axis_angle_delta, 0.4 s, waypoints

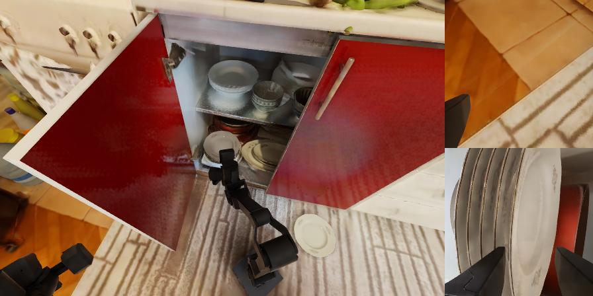R 426 -380 141, 85 -40 -35, 32 -15 94, 29. L 353 232 284, 76 2 -65, 3 -100 0, 86. Camera 61 -107 856, 48 -34 -81, -58 -82 0

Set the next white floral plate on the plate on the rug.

right position: 1.3 -0.6 0.3; rotation: -0.89 0.13 0.43 0.3
left position: 0.0 0.0 0.0; rotation: 0.32 -0.67 0.66 0.1
